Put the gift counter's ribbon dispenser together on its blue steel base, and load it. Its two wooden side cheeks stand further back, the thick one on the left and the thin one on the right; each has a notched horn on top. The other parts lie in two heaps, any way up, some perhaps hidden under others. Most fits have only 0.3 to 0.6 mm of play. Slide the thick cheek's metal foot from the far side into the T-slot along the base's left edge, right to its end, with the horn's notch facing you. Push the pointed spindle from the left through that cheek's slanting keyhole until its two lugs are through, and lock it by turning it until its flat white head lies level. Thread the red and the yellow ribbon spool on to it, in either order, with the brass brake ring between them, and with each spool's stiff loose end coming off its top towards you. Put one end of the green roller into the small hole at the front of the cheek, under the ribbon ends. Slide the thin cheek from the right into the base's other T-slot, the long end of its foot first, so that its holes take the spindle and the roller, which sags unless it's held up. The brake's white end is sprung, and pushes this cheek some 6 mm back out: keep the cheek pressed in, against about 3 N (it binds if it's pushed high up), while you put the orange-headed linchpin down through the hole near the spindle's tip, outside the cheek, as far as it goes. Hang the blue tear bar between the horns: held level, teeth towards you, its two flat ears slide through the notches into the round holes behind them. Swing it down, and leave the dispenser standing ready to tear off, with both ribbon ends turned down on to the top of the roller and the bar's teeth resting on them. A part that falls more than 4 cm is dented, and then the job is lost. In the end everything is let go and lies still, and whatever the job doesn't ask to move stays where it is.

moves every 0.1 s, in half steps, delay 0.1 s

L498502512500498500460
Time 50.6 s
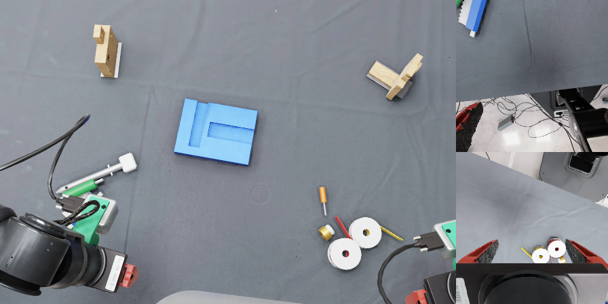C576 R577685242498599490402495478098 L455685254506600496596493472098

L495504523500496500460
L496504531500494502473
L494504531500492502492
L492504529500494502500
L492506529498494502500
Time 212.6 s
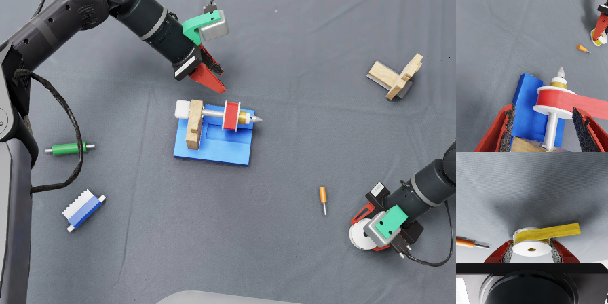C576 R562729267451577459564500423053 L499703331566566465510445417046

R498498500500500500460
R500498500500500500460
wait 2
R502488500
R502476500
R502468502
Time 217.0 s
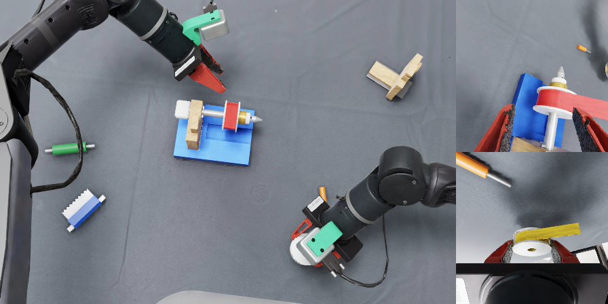C576 R534723260450577461563500422053 L499703331566566465510445417046

R490512497
R490512497
R490512497
R490510499
R492508499
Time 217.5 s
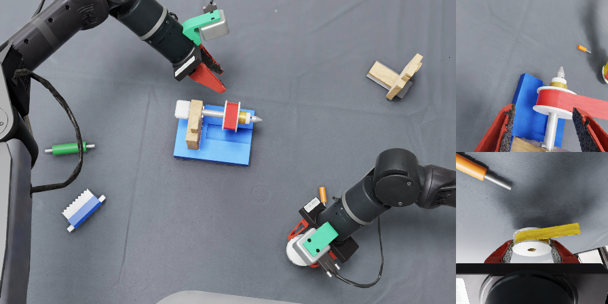C576 R533725260450577460562500421053 L499703331566566465510445417046

R494508499
R494508499
R494508501
R494508501
R494510499
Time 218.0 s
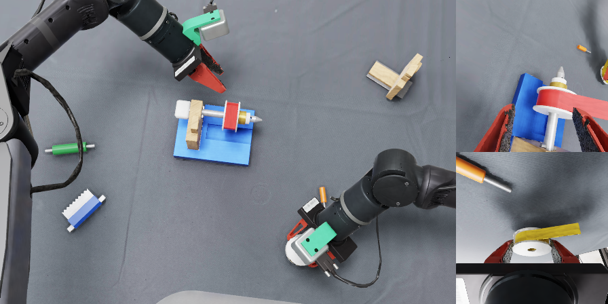C576 R533726260450577460561500421053 L499703331566566465510445417046

R494510499
R494508499
R494508499
R496508501
R496510499
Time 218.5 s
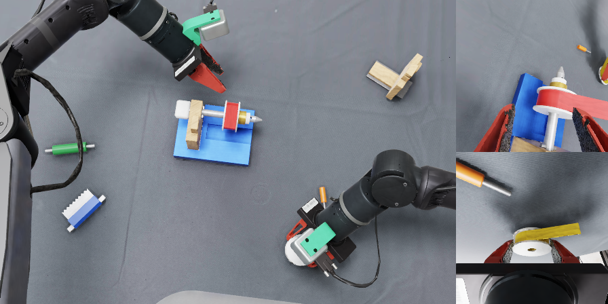C576 R533728260450577460561500421053 L499703331566566465510445417046

R494508499
R494508499
R494506499
R494504501
R494504501
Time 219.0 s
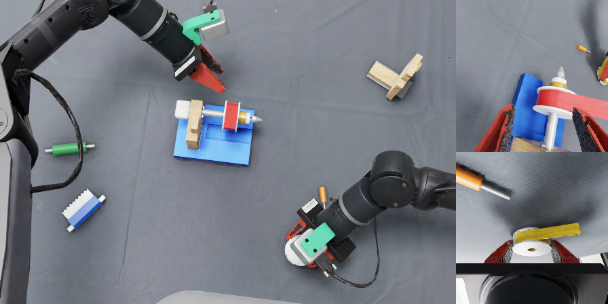C576 R533729260450577460561500421053 L499703331566566465510445417046

R494504499
R496502499
hold
hold
hold
R500500500500500500520
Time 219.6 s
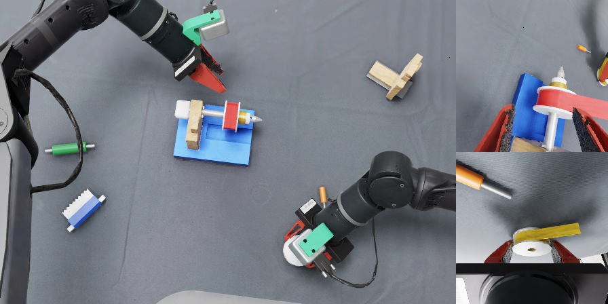C576 R532729260449577460562500421053 L499703331566566465510445417046

R500500500500500500520
R500500500500500500517
hold
hold
hold
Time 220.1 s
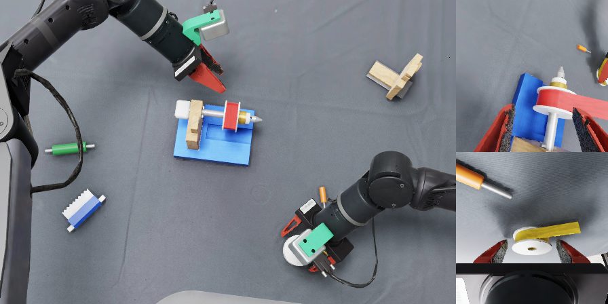C576 R532729260449577460562500421072 L499703331566566465510445417046

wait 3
R504490503
R509478507
R511472509
R513468510
R515470510
R513478508
R510480511496502501500
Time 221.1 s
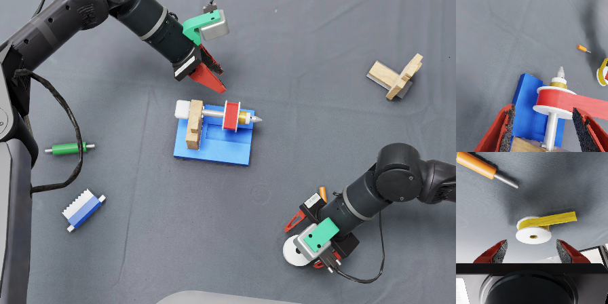C576 R533723262449576461562501422072 L499703331566566465510445417046

R506476513490502501500
R503474520488502502500
R501474522490502503500
R499474520490500503500
R500482514492500501500
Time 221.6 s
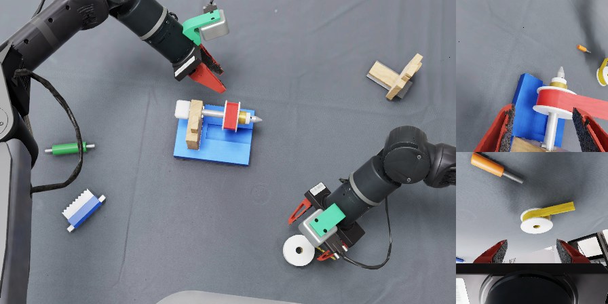C576 R534717265447571455561495421072 L499703331566566465510445417046

R498482516492502503500 L505496491502506502526
R498478516487502506500 L509492481504512503526
R501474522487504506500 L513490476508516503515
R499474524487504506500 L511488478508514503500
R498480516491504505500 L506492487506510503500
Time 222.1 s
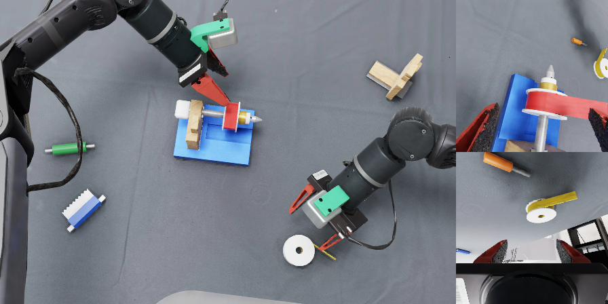C576 R534712269443564449559490420072 L501702326562568461504448415072

R498482516489504506500 L506492485506510503500
R498478518487506510500 L507490479508514503500
R499476522487508510500 L511488474510516503500
R499476520487506508500 L509488479510514503500
R500478518487506510500 L509488479510514501500
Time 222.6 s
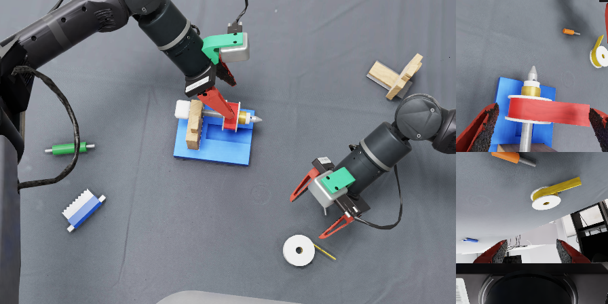C576 R534708273436554446556485419072 L504700321555573459495454411072

R498480518487506512500 L511490478510514501500
R500482516487508510500 L511490476510514503500
R498482514487508510500 L511488476510516503500
R499488508491504507500 L506492487508510501500
R499490508491504507500 L506492487508508501500
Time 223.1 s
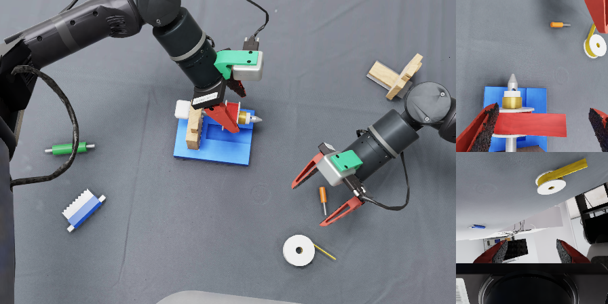C576 R533703277428542445553482417072 L506698315549577458484461409072

R497484510489506512500 L508492483510510501500
R498482514489506512500 L511488476510514501500
R500482514487506512500 L511488476510514501500
R499490506493504507500 L506492487508508499500
R499492506493504507500 L506494487508508499500
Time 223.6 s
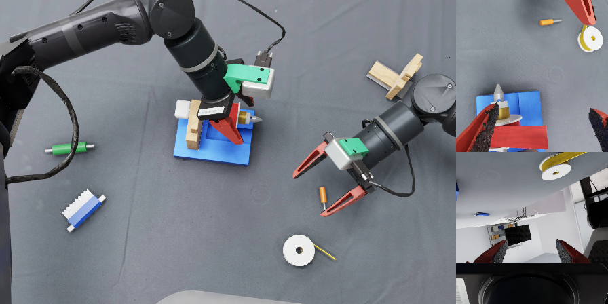C576 R533699281422531445551480416072 L509696310544580460475468409072

R499486510491506511500 L508494481510512501500
R500484514490508513500 L513490474512514500500
R500484512488508514500 L515490474512514498500
R499490506493504507500 L508492485508510499500
R499492506495504507500 L506496487506508499500
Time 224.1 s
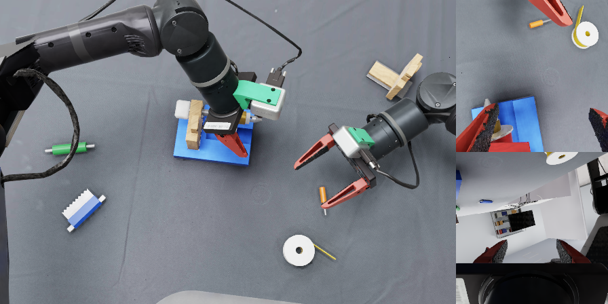C576 R533695283417519448548478415072 L511695304540583462465476410072

R497486508493506511500 L510498483508508499500
R499486510492506513500 L515498474510512499500
R499488510491506511500 L514498472512512498500
R499488510491506511500 L515498476510510499500
R499486510491506511500 L515500476508510497500
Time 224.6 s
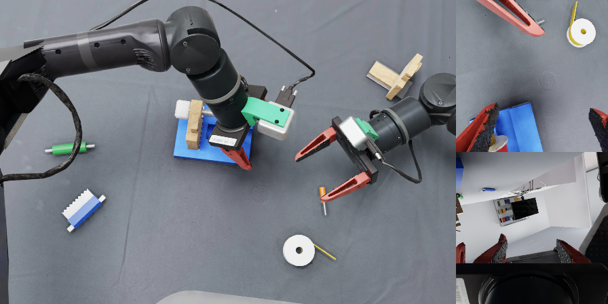C576 R533692286413509452545478414072 L513694299537586465457483411072

R499486510492506513500 L515504476508510497500
R499486510492506515500 L514506472506510497500
R499486510492506513500 L514508470506510497500
R499490508493504509500 L511508476504506499500
R498494502 L513512474502506498500
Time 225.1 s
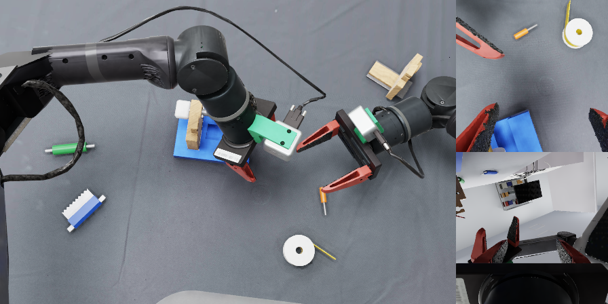C576 R532688289410496457543477413072 L515695295536588468451489414072

L515514474502506498500
L516516468502508498500
L516516468502508498500
L518518467501506496500
L518518467501506496500
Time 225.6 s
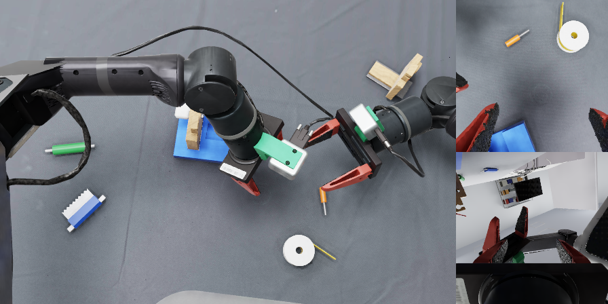C576 R532688290410495457543477412072 L518698290536588469446493416072

L516518466501508496500
L513512474502506498500
L513514476
L515516476500504498500
L514520470499504496500
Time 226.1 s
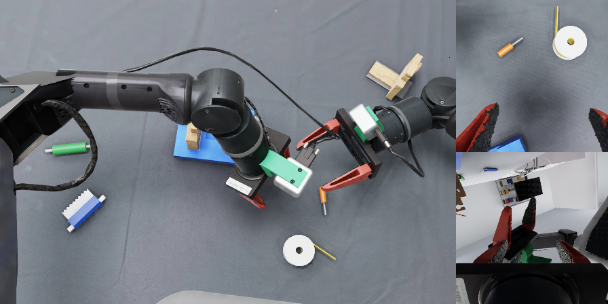C576 R532688289410495457543477412072 L520701285536588470443495418072

L516520468499504496500
L514520468497504496500
L516520468497504496500
L516520468499504496500
L513516474
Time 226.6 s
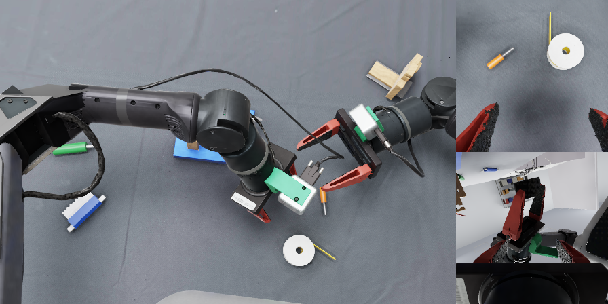C576 R532688289410495457543477413072 L523705279538588470441497419072

L513514474497502496500
L513516474
L514520470497502496500
L516520468497502494500
L516520468497502494500
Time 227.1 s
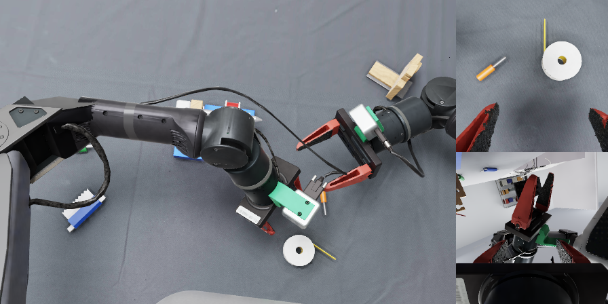C576 R532688289410495457543477413072 L525709275539587469440499420072

L514518468
L514516472
L515514474497502496500
L509508481
L508510481
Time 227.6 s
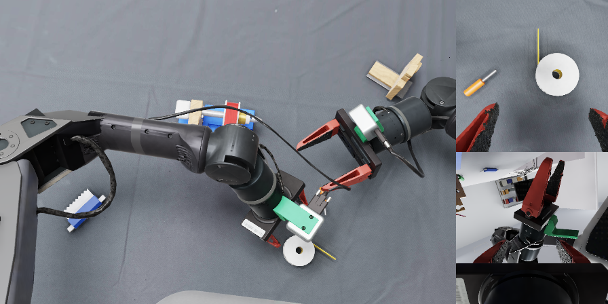C576 R532688289410495457543477413072 L527713270541585468440499420072

L508510481
L509512479497500496500
L509510481
L508510483
L508508485
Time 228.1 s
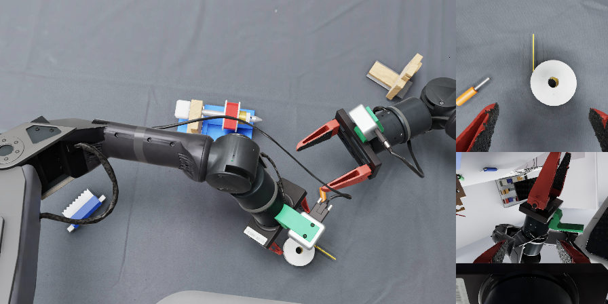C576 R532688289410494457543477413072 L528715268543585468440500420072

L508506483
L508506483
L508506485
L506506487497500496500
L506504487
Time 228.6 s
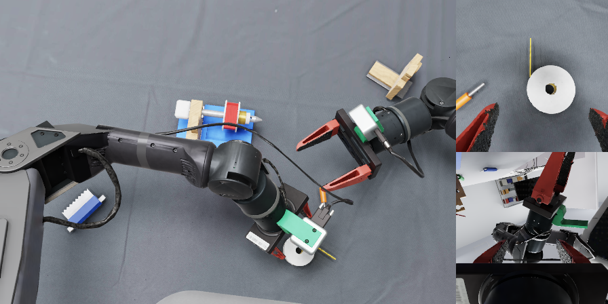C576 R532688289410494457543477413072 L530716266543584468440500420072

L504504487
L505504489
L505504491
L505504491
L505504491
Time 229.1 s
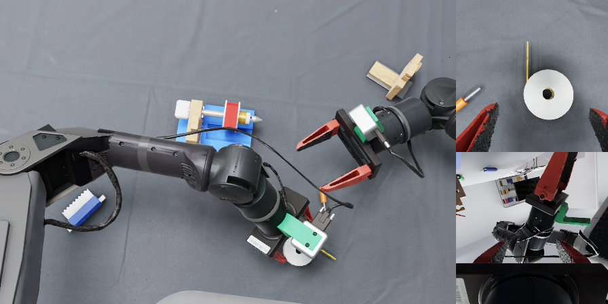C576 R532688289410494457543477413072 L530717264544584468440500420072

L505504489
L505504489
L505504489
L505504489
L507504489
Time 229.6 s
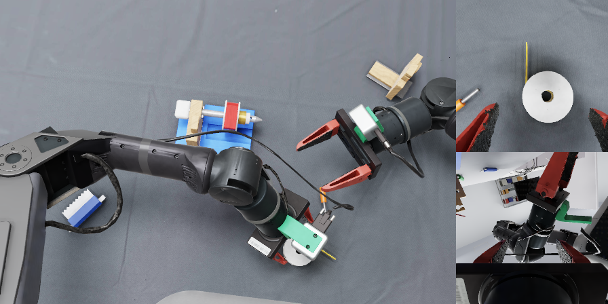C576 R532688289410494457543477413072 L530718264544584468440501420072

L507504489
L507502489498500498500
L503502492
L503502494
L503500494
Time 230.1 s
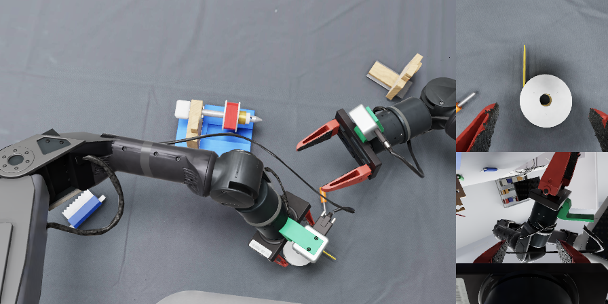C576 R532688289410494457543477413072 L531719263544583467440500420072

L501500496
L501500496
L501500496
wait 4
L504512497500502500500
L505524495500504500500
L507530493
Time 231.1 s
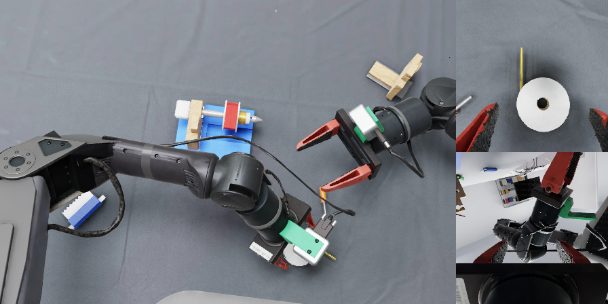C576 R532688289410494457543477413072 L531719261545583466440500420072

L505532495500502500500
L504526497
L504524497
L506524497
L506524497
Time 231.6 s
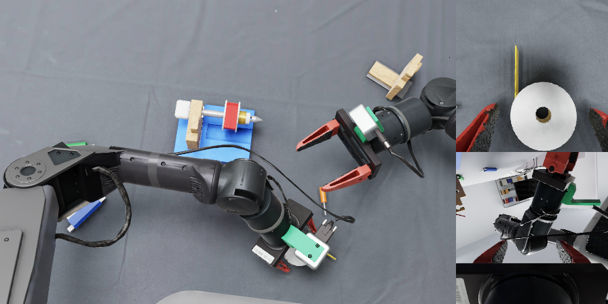C576 R532688289410494457543477413072 L533725260544583466438501421072

L506522497
L504514499
L502506500
hold
L499502504
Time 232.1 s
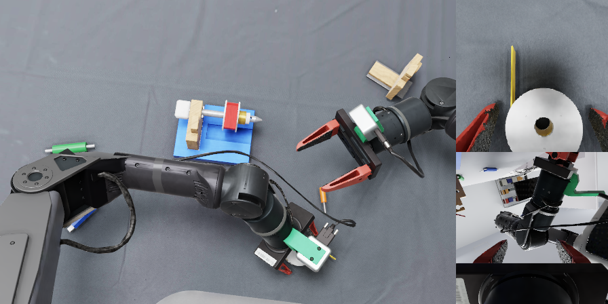C576 R532688289410494457543477413072 L534728259544583466438500421072

L499502504
L499502504500500500460
L498502502500500500460
L498502502500500500460
L498502502500500500460
L498502502500500500460
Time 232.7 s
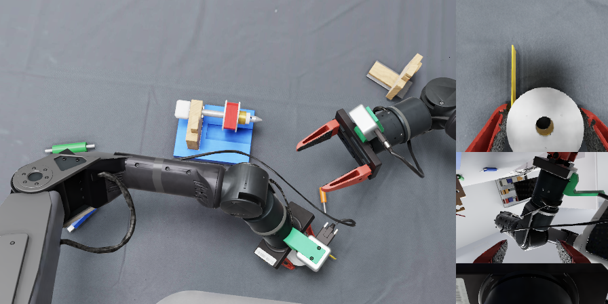C576 R532688289410494457543477413072 L534729259544583466438501421054

L498502502500500500460
hold
hold
L498488500
L498476500
L496468501
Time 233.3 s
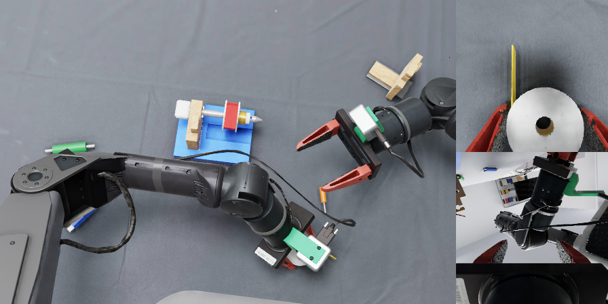C576 R532688289410494457543477413072 L534728259545582465438501421054

L496462503
L495464505
L497474504
L496484503
L496492501
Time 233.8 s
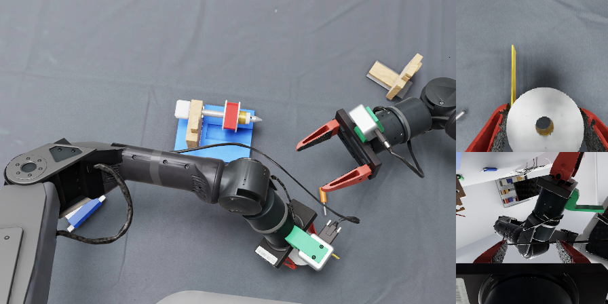C576 R532688289410494457543477413072 L534722260545582465438501422054

L498494498
L498494498
L498494498
L498496500
hold
hold
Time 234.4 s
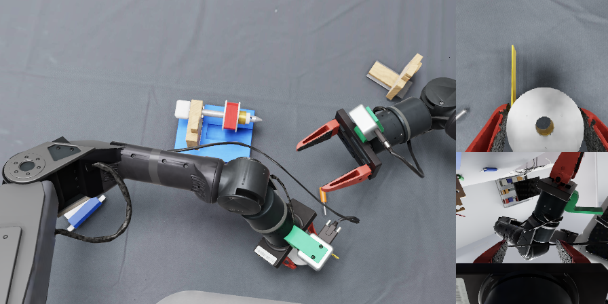C576 R532688289410494457543477413072 L533721260545582465438501422054

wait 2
R502500500 L499490508501506494490
R504500499 L496482515502512488490
R506500499 L495478525504514483490
R504502499 L495488521503508490490
L497486521501506490490
L497482521502510484490
